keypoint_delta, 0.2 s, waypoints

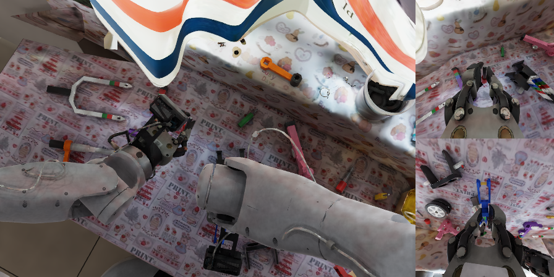R 32 956 66, -2 100 -7, -98 -1 20, 14. L -42 926 251, 59 48 65, 72 4 -69, 6. Camera 1030, 0 97 23, 100 0 0

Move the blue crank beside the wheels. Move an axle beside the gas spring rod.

R530490514485500504512500499 L512481500490520491500520484
